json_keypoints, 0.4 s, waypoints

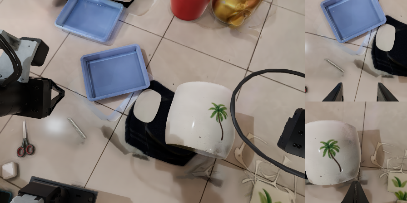R 274 -250 421, 42 -1 -91, -11 -99 -4, 0. L 250 223 388, 44 -7 -90, 4 -99 10, 36. Camera 158 -16 773, 29 7 -95, 22 -98 0
{"right": {"points": [223.6, -248.3, 529.7, 275.6, -239.9, 421.3, 273.4, -259.7, 420.6]}, "left": {"points": [197.7, 231.7, 496.0, 251.4, 195.3, 391.3, 249.0, 251.1, 385.7]}}

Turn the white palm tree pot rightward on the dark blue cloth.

{"right": {"points": [240.0, -229.2, 511.2, 287.5, -223.5, 400.7, 282.0, -242.7, 399.2]}, "left": {"points": [179.1, 189.5, 464.8, 236.6, 153.8, 361.8, 231.4, 208.6, 354.9]}}
